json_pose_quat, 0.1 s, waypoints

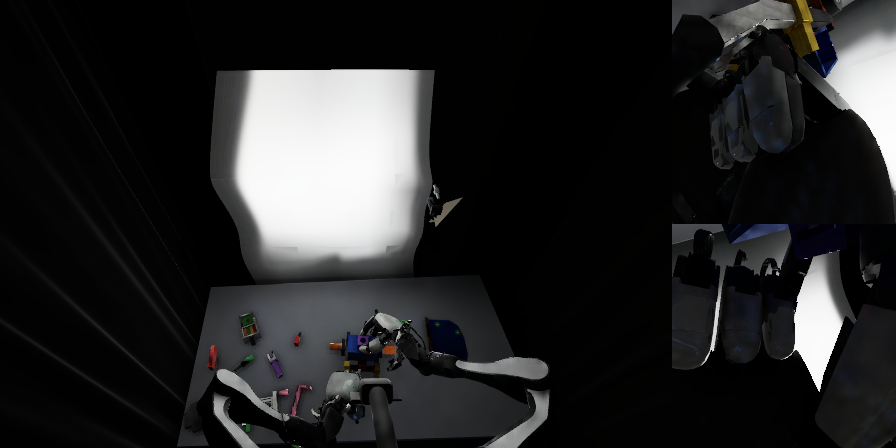R 429 -41 135, 1 91 -41, -98 9 17, 34, tips 30 105 75, 33 44 81, 25 75 10, 40 75 -2, 55 74 -17. L 261 -23 73, -8 -86 -51, 99 -11 2, 16, tips 35 -94 68, 35 -51 70, 16 -73 11, 31 -72 -4, 44 -72 -18. Camera -56 55 1193, 70 -2 -71, -4 -100 -2
{"right": {"position": [0.429, -0.041, 0.135], "rotation": [0.346, -0.531, 0.652, 0.416], "gripper": 0.034, "thumb": [0.030, 0.105, 0.075], "index": [0.033, 0.044, 0.081], "middle": [0.025, 0.075, 0.010], "ring": [0.040, 0.075, -0.002], "little": [0.055, 0.074, -0.017]}, "left": {"position": [0.261, -0.023, 0.073], "rotation": [0.338, 0.649, 0.577, -0.362], "gripper": 0.016, "thumb": [0.035, -0.094, 0.068], "index": [0.035, -0.051, 0.070], "middle": [0.016, -0.073, 0.011], "ring": [0.031, -0.072, -0.004], "little": [0.044, -0.072, -0.018]}}

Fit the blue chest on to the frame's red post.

{"right": {"position": [0.426, -0.040, 0.132], "rotation": [0.358, -0.540, 0.647, 0.403], "gripper": 0.000}, "left": {"rotation": [0.338, 0.648, 0.575, -0.367], "gripper": 0.000}}
